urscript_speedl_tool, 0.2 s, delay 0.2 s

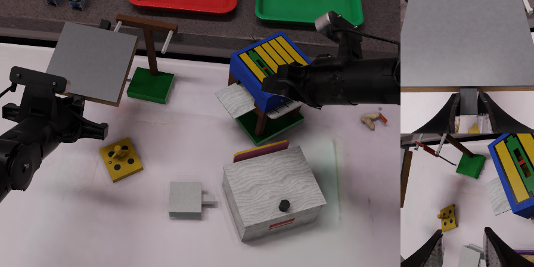R 119 494 383, -66 61 44, 74 64 22, 35. L -210 547 383, 13 57 81, 98 7 -20, 16. Camera 752, 0 86 51, 100 0 0

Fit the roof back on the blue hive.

speedl(in_tool([-0.028, -0.028, -0.027, 0.17, -0.03, 0.32]), a=5) # right
rq_move(163) # right
speedl(in_tool([0.068, 0.105, 0.008, -0.32, -0.05, 0.18]), a=5) # left
rq_move(255) # left
